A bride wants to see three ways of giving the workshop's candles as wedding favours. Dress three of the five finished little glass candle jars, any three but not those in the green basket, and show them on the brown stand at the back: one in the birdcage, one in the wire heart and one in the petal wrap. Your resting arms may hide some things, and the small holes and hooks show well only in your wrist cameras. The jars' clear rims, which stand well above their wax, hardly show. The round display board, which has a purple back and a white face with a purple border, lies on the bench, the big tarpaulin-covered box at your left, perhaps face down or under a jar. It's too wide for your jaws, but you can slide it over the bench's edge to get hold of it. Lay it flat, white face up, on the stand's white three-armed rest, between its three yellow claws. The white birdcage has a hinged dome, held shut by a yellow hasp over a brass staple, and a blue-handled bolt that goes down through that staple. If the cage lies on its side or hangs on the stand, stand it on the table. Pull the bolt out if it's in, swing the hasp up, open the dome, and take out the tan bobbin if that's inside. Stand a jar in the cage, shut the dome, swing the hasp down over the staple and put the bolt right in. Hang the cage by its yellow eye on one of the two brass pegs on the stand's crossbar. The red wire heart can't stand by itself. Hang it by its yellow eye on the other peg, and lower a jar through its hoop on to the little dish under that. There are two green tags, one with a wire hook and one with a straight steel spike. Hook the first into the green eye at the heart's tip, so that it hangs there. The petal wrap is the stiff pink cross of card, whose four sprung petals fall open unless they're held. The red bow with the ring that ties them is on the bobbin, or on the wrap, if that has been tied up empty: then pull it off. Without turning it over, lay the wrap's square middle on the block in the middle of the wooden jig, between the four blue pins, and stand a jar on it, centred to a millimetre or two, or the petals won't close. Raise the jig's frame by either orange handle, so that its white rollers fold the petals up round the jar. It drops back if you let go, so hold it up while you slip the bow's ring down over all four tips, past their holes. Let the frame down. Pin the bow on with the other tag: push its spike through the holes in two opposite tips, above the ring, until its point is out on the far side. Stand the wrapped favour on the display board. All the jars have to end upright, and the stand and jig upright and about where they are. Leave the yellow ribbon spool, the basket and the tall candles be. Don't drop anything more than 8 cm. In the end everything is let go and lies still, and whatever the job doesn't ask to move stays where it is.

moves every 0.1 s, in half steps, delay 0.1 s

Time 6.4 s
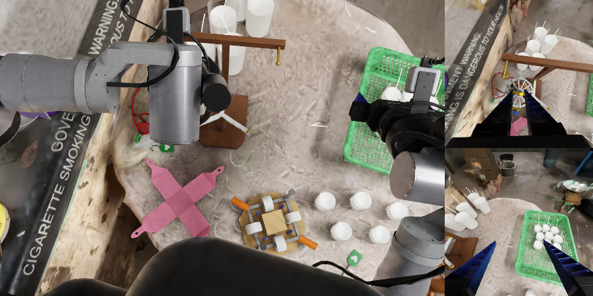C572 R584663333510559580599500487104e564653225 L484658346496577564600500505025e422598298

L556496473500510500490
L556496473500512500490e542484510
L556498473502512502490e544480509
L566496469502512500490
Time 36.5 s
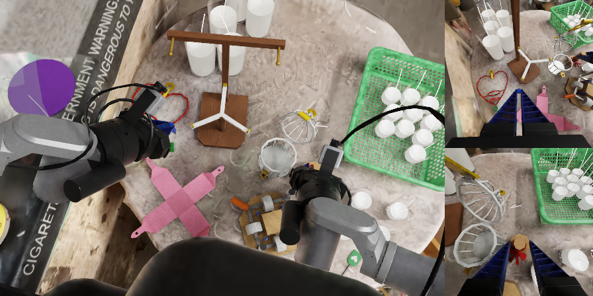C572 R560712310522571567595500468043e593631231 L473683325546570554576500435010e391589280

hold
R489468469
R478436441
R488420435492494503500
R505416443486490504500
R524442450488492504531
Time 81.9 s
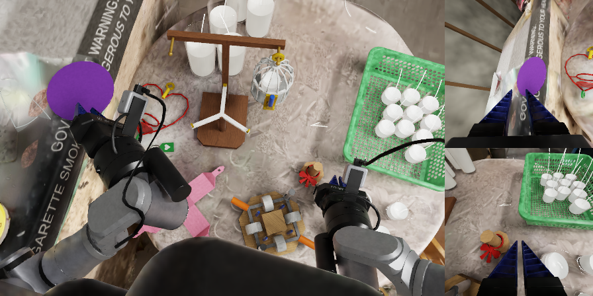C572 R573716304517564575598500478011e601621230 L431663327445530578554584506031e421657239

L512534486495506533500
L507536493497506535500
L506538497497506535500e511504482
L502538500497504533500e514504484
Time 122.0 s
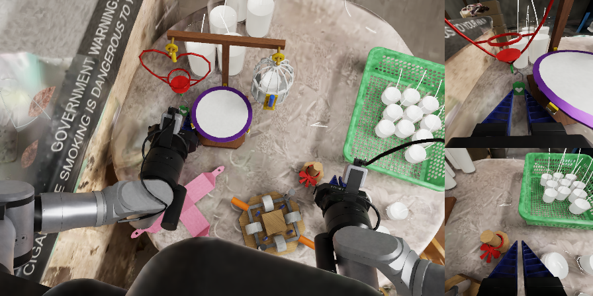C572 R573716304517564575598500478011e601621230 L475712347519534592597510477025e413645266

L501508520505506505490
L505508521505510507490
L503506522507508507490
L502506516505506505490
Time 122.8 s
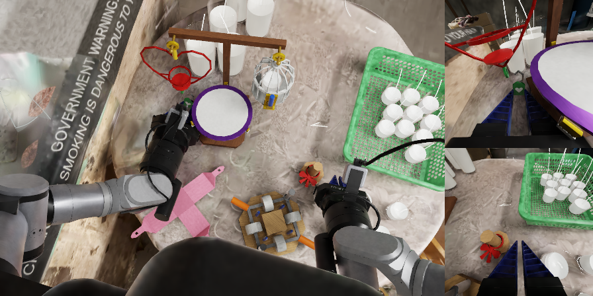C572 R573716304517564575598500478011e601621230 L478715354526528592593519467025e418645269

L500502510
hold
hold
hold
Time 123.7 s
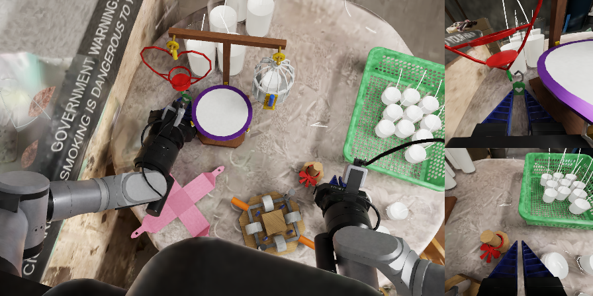C572 R573716304517564575598500478011e601621230 L476715357530526592591521464025e418645270

L488500504
L492502503
L490502504
L490502502
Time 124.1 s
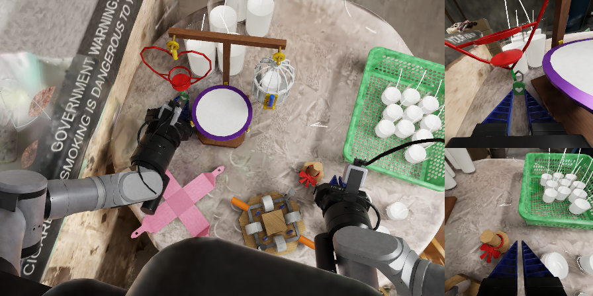C572 R573716304517564575598500478011e601621230 L474715358531525592591521463025e417644270

L490502502
L490502502
L494504501496496490490
L498506498495494481490
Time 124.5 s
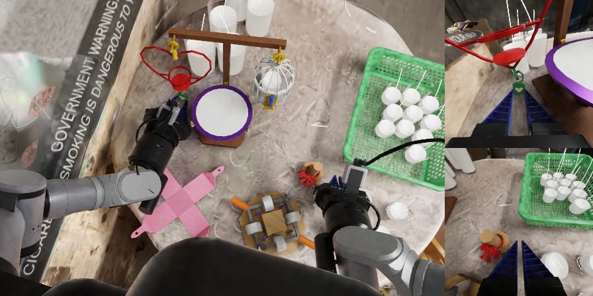C572 R573716304517564575598500478011e601621230 L473715358531525592591520464025e417644270

L502506498492492477490
L501508496490492475490
L500504500496496485490
hold
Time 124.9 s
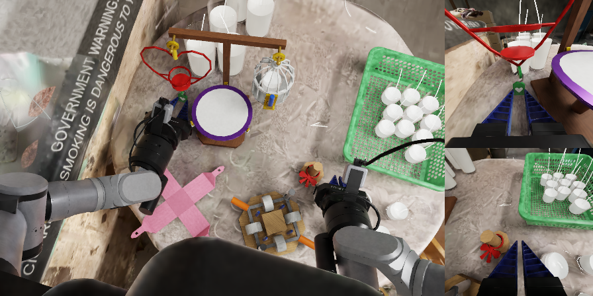C572 R573716304517564575598500478011e601621230 L474716358531525592594503467025e418645269

hold
hold
hold
R522480497 L500500498500500500522
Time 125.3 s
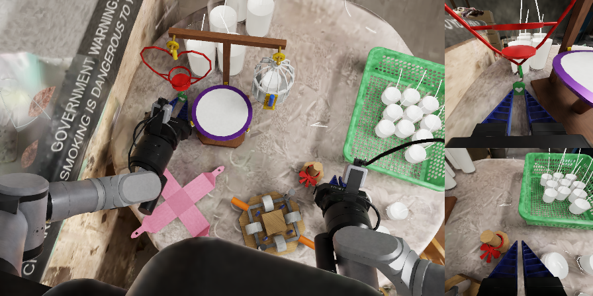C572 R573716304517564575598500478011e602620229 L473716358531524592595503468025e418645269

R545460491 L500500498500500500522
R551454492 L500500500500500500516
R547462489
R553466488
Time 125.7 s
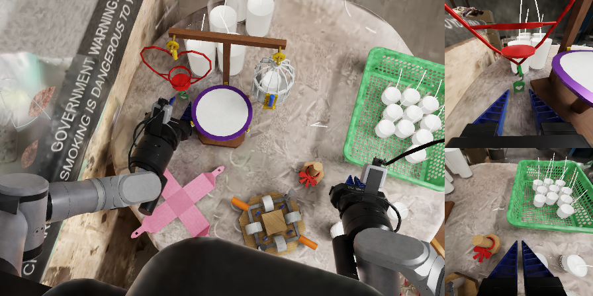C572 R582709302517564575598499478011e607613226 L474716358531525592595502467045e418645269

R543476491
R545484491 L492492475
R555488487 L482486448
R570488483 L478488439
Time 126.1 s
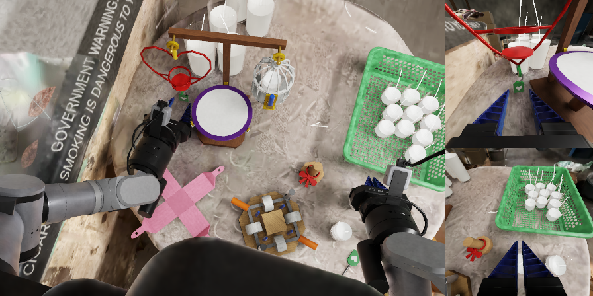C572 R591705301516564575598500479011e611606220 L472715355531524592595503467046e415645268

R558496485e512484462 L474486439
R551500488e509492468 L466484439
R549500490 L460484438
R535498492 L475490457
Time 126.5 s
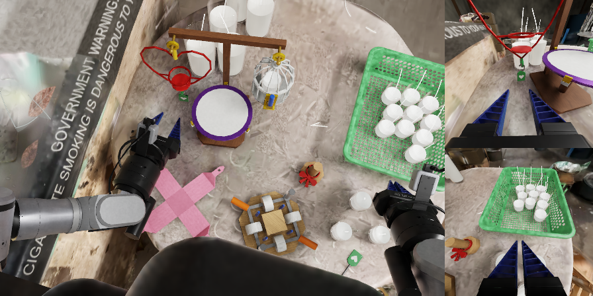C572 R602704298516564575598500479011e613602214 L466712342531524592595503468046e405642263

R535498492 L491468483496506503500
R539500492 L500438498496512503500
R553500488 L503422504498514502500
R533500493 L506450501498510500500e468464501
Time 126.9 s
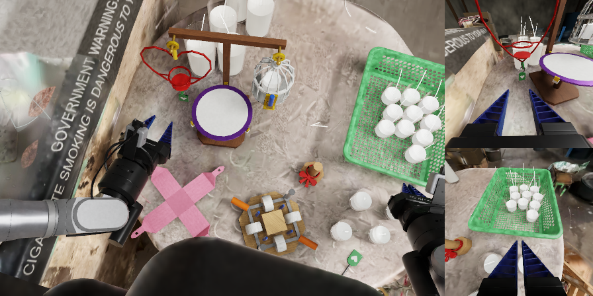C572 R610703296516564575598500479011e614600211 L463704339535527590593504463046e396634263

R537500492 L511452494498510500500e470464501
R547500491 L512440488497514505500
R549500488 L513444494496512503500
R521500495 L532458483496514501529
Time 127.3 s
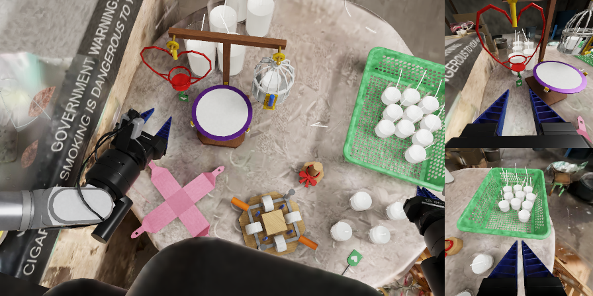C572 R618703295516564575598500479011e614599208 L465693338542530586589505455046e389625264

R504500499 L548464468497518505529
L540472473496514503518
L544484471496512501500
L553492463497514505500
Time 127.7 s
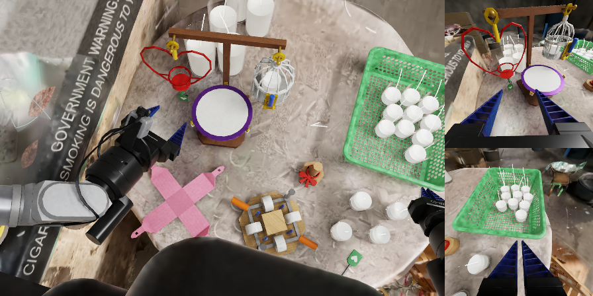C572 R619703294517564575598500478011e614599208 L473687333549533581584506446074e388620267

L564494456496516503500
L542494473498510500500e506512497
L542498473496510503500e508516497
L553500465496512503500
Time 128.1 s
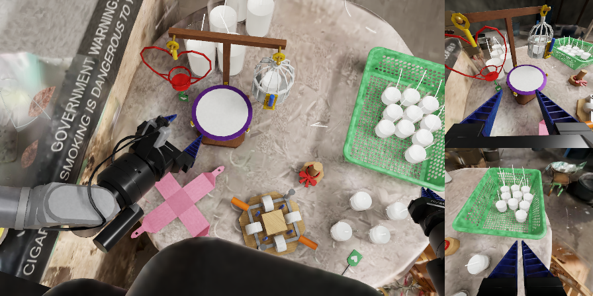C572 R619703294517564575598500478011e614599208 L483686326555536575579507439074e390622268

L566496455496514501500
L540500471496510501500
L540498473496510501500
L551500466497512505500
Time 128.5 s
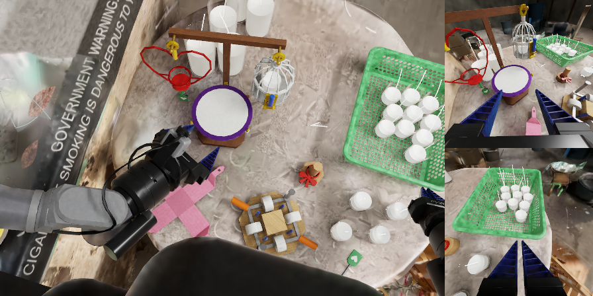C572 R619703294517564575598500478011e614599208 L493686319561539570573506432074e393625269

L566496455496514503500
L542498471498510500500
L540498473498510500500
L551500466499512504500
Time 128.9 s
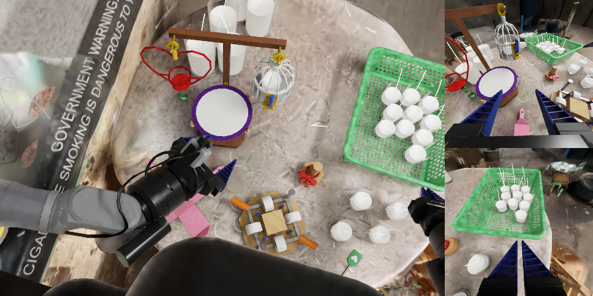C572 R619703294517564575598500478011e614599208 L503686312565541564568506427074e397628272

L564498457496514503500e534526509
L540498471496510501500e520518501
L538496474498508500500
L551500466496512503500
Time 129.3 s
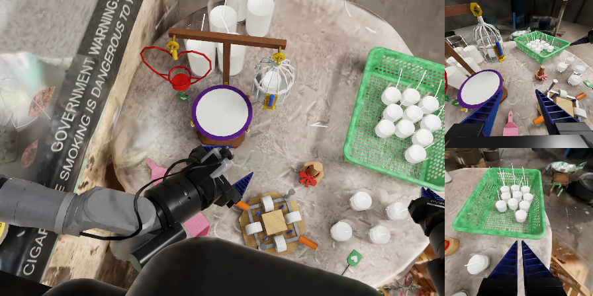C572 R619703294517564575598500478011e614599208 L512686306569544558562506421074e403632274

L566498455496516503500
L539498476498510502500
L538504474498508502500
L551508466499512504500
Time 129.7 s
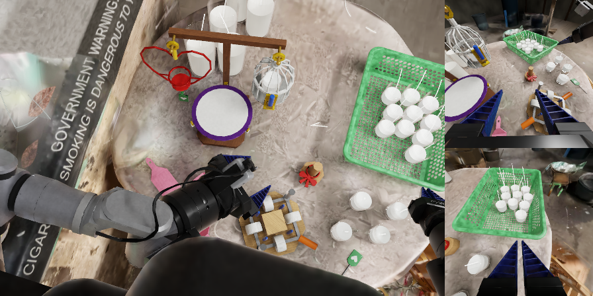C572 R619703294517564575598500478011e614599208 L522686299573546551555505417074e410634277

L562506456496516503500
L535504478498508502500e526514500
L535510476498508502500e528518496
L548520468496512503500
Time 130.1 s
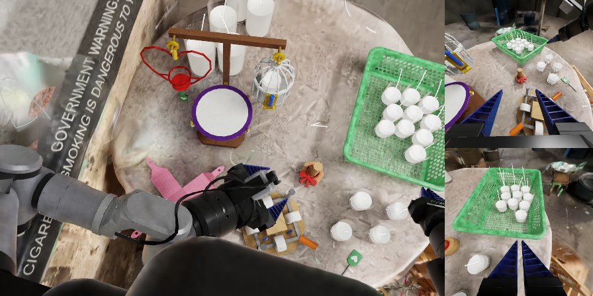C572 R619703294517564575598500478011e614599208 L532688292576549544548505412074e418637278

L559522460496516503500
L533514479498508502500
L533518479499508504500
L544530471497512505500
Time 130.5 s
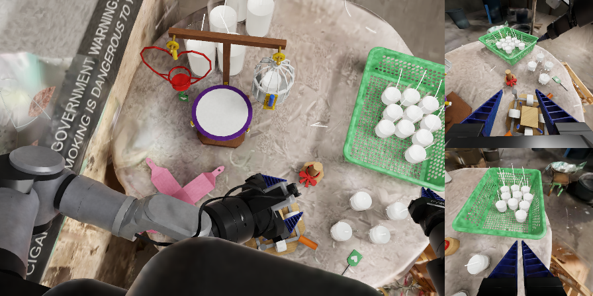C572 R619703294517564575598500478011e614599208 L541691286578551537541504409074e425640279

L555532463496516503500
L531524479498508502500e527512492
L531524479498508502500e529514489
L542534471497512505500
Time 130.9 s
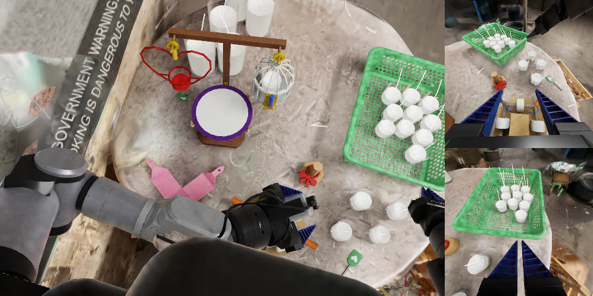C572 R619703294517564575598500478011e614599208 L549697280579553529533503406074e433642278

L548536468497514505500
L531526481498508502500
L526522484500506502500
L525520482498508502500
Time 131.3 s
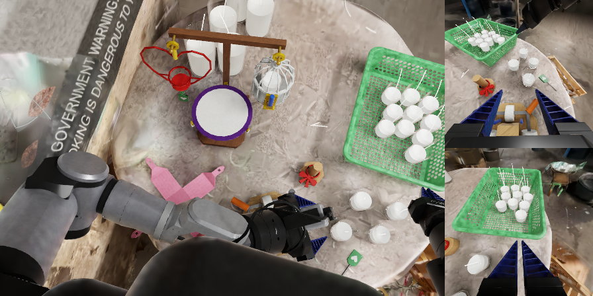C572 R619703294517564575598500478011e614599208 L557703274580555522526501403074e441643277

L526518484498508502500
L519516491
L515514490500504502500
L513512490
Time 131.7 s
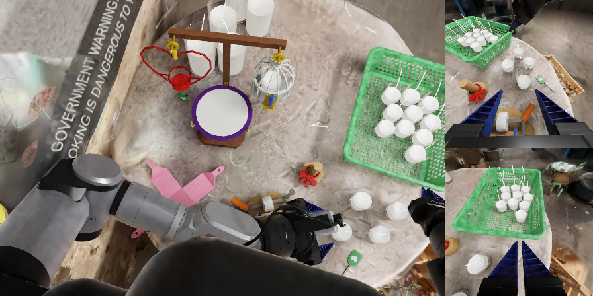C572 R619703294517564575598500478011e614599208 L562706271580557518522501402074e446643277

L511508492498504500500
L511506492
L510508496500504502500
L511508492
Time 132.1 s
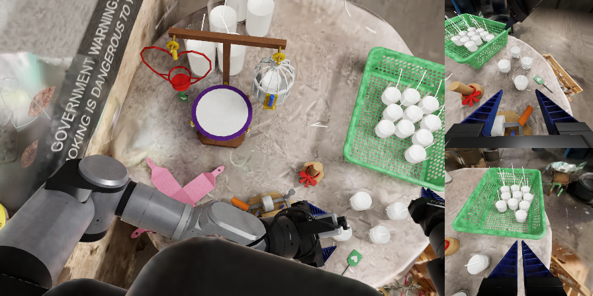C572 R619703294517564575598500478011e614599208 L564708270580557516519500402074e448643276

L507506495e505506493
L503502495
hold
hold
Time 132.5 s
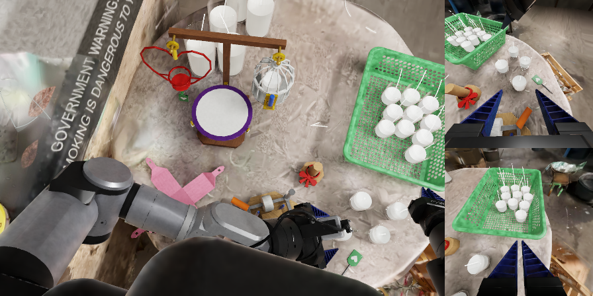C572 R619703294517564575598500478011e614599208 L565709269580558515518501402074e450644275

hold
L521514503
L541528506
L548536511
L543534516
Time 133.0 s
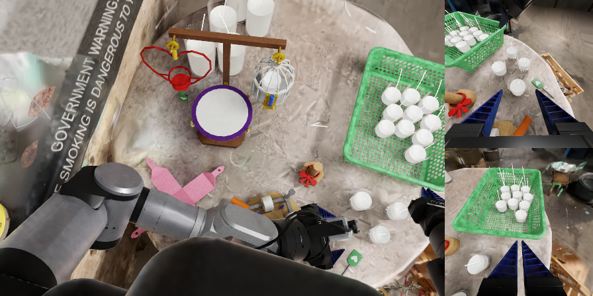C572 R619703294517564575598500478011e614599208 L570712269581557515518500402074e455645273

L526522512
L509508507500500500466
L501502504500500498466
L500500502500500498478
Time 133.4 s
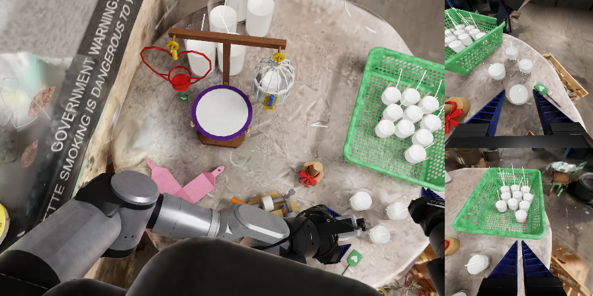C572 R619703294517564575598500478011e614599208 L575716270581557515518500402056e461645270

L498502502500500500492
L498502502500500500492
L498502502500500500492
L498462502
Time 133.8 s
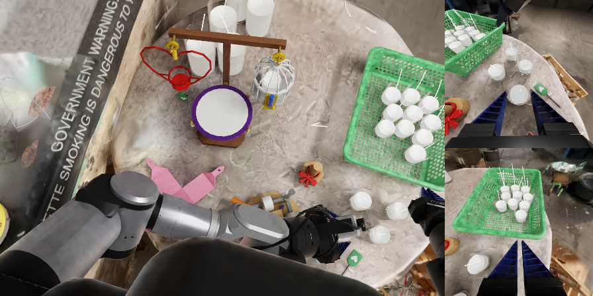C572 R619703294517564575598500478011e614599208 L575716270581557514518500402049e460645271

L498422502
L508434497
L507472493
hold
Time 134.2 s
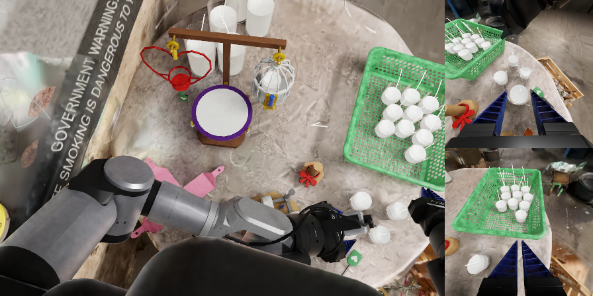C572 R619703294517564575598500478011e614599208 L575706271581557515518500402049e459641276

hold
hold
L473470520500488500490
L444440543500476500490
L435424549500472498490
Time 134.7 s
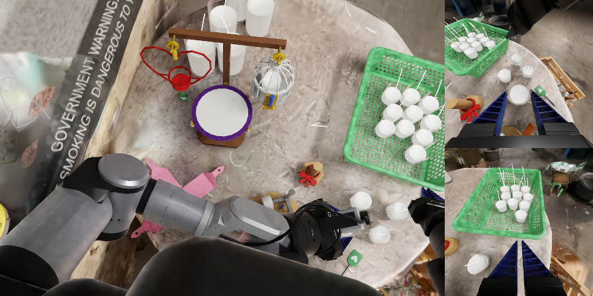C572 R619703294517564575598500478011e614599208 L571703274579558520524501403049e456641277

L438422542500472498490
L438422542498472498490
L438422546500472498490
L435430549500472498490e456502501
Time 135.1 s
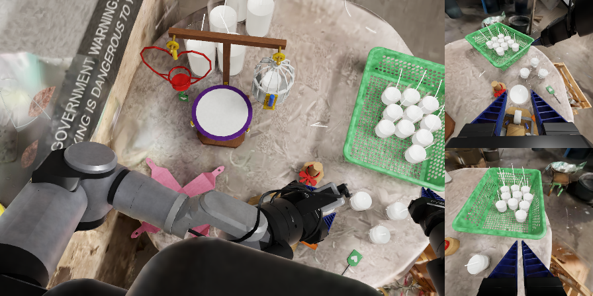C572 R619703294517564575598500478011e614599208 L557688285573558536544501410049e445640281

L433438549499472496490e455504497
L436456546500476498490
L444468541500480498490
L449476536500482498490
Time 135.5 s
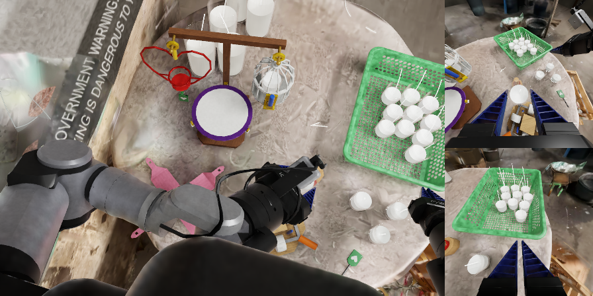C572 R619703294517564575598500478011e614599208 L543678295565557549560501420049e437639281

L447482539500480498490
L446488541500480498490
L444492543500480500490
L444494543500480500490e463506484
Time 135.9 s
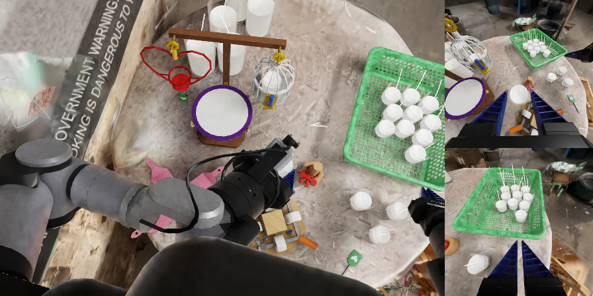C572 R619703294517564575598500478011e614599208 L532675303558557558571500429049e430638281

L442496544500482498490e461508482
L438500542500480498490
L466498526500488500490
L468498525500488500490
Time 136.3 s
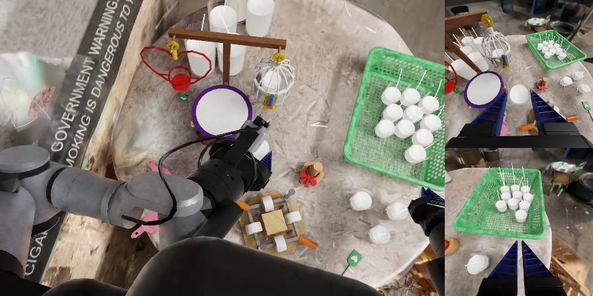C572 R619703294517564575598500478011e614599208 L520675311550557565579500439049e422639279

L451496538500484498490
L438498546500480500490
L466498526500488500490
L466498526500488498490
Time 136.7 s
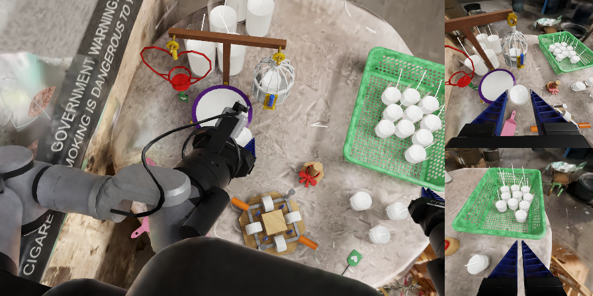C572 R619703294517564575598500478011e614599208 L511674318543558570585500448049e417637278

L451498536500484498490
L440498546502482500490
L466498526502488500490e484504486
L466498526500488500490e486506486
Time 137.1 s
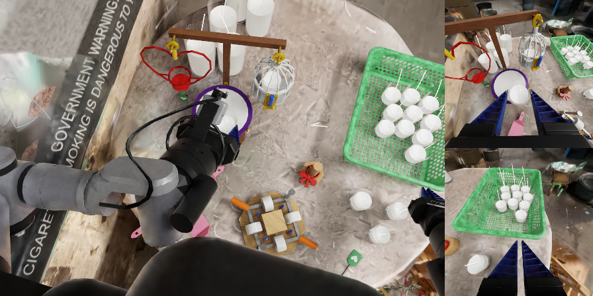C572 R619703294517564575598500478011e614599208 L502674325535557574590500457049e412636277

L453500536500484498490
L437498548500480500490
L462500528500488500490
L464498528502488500490
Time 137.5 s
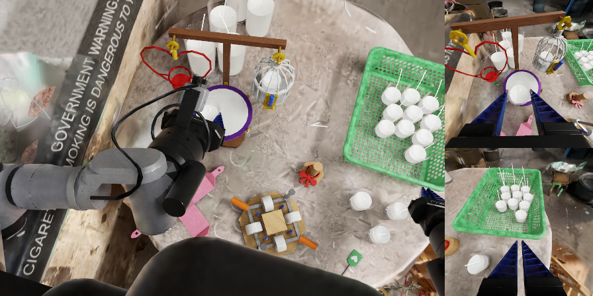C572 R619703294517564575598500478011e614599208 L493674331528557577594500466049e409635275

L451500536500484500490
L460498531500486500490
L468498525500488500490
L464500526500488500490
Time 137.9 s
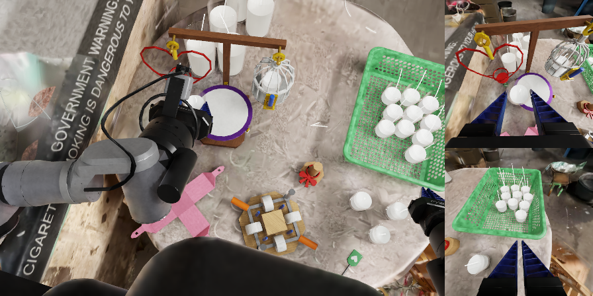C572 R619703294517564575598500478011e614599208 L485674337521557579597500474049e406634275

L460498529502488500490e488500490
L476500518500492498490e494504491
L482500515500494500490
L484498515500494500490
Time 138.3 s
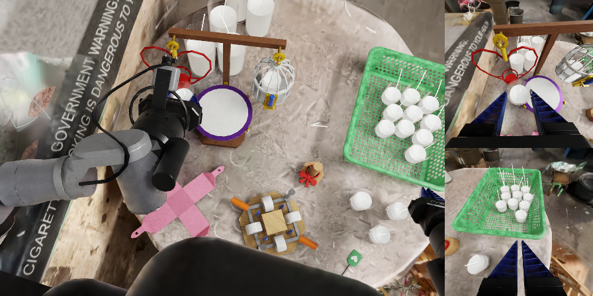C572 R619703294517564575598500478011e614599208 L479674341515557580598500481049e404633273

L482500513500494500490
L484500513
L485500510500496500490
L485498510502494500490
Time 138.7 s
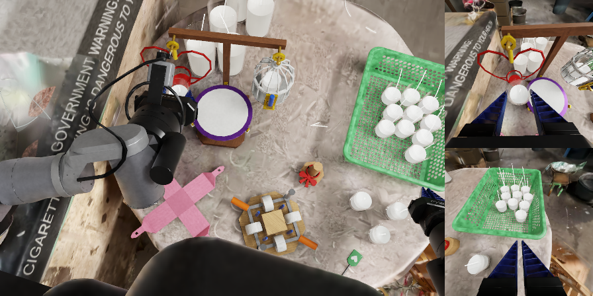C572 R619703294517564575598500478011e614599208 L476674344513558581599500484049e404633273

L485498510502494500490
L487500510500494498490
L491500507
L497500505
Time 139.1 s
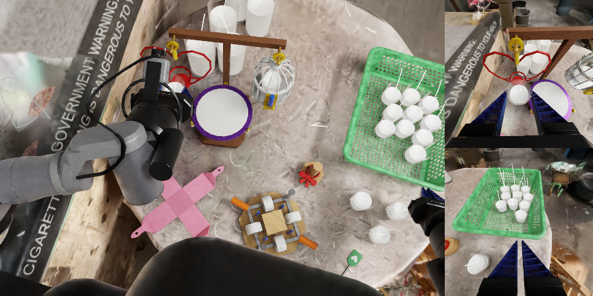C572 R619703294517564575598500478011e614599208 L473674345510557581599500488049e403633273

hold
hold
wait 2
L504498528
L506498554
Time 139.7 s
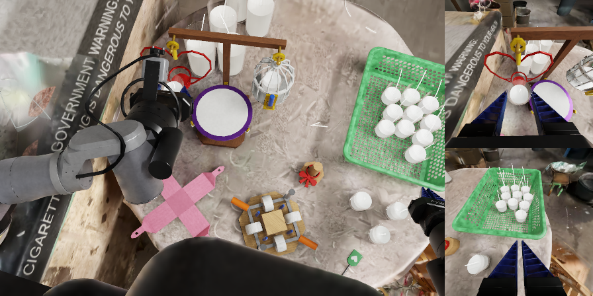C572 R619703294517564575598500478011e614599208 L473675346510558581599500488049e404632274

L506496566
L505498560
L504498538
L502498524
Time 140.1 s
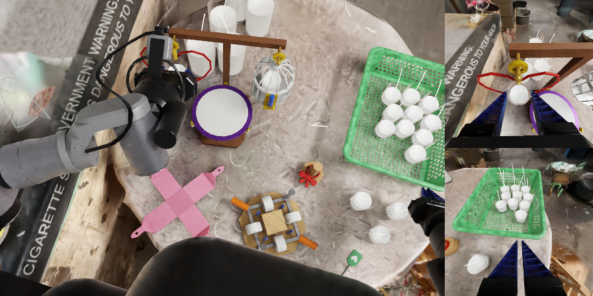C572 R619703294517564575598500478011e614599208 L474674358510557581599499488049e407631278

L503500518
L502500512
L503502504
L502512500
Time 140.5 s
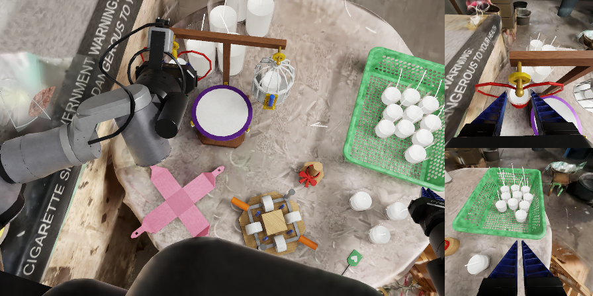C572 R619703294517564575598500478011e614599208 L475674361510557581599499488049e408631279

L502520500
L500526498
L500524498
L500520498
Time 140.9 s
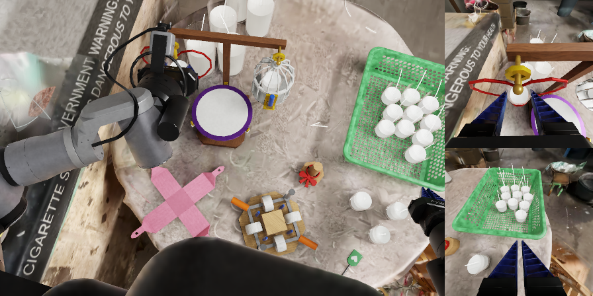C572 R619703294517564575598500478011e614599208 L475678361510557582599499488049e409632278

L500518498
L500516498
L500516498
L500514498e504514489
